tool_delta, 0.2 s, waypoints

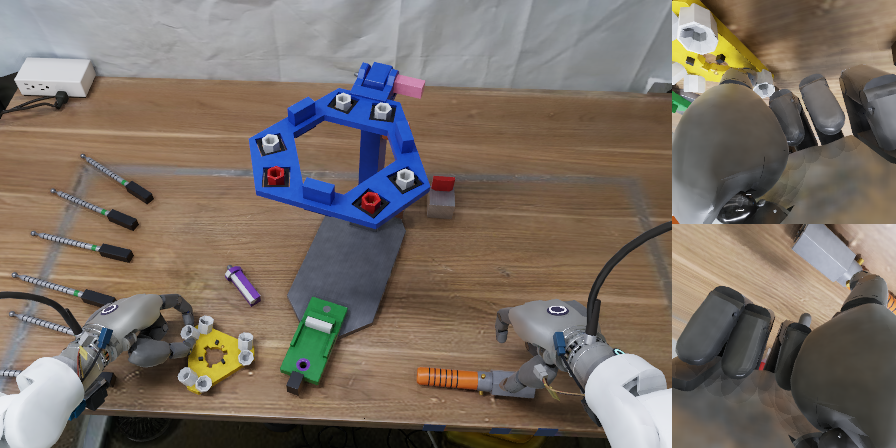R 242 773 362, -7 100 3, -11 2 -99, 57, tips -37 -134 237, -33 -202 239, -7 -141 131, 15 -145 126, 32 -144 124. L -216 833 435, 48 87 14, -29 0 96, 19, tips -46 147 236, -46 174 236, -18 134 146, 1 139 144, 16 150 121. Camera 853, 0 79 61, 100 -1 0

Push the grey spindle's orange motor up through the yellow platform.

R536502513500511498502t500500500i500500500l500500500 L500501500500500500481t500500500i500500500
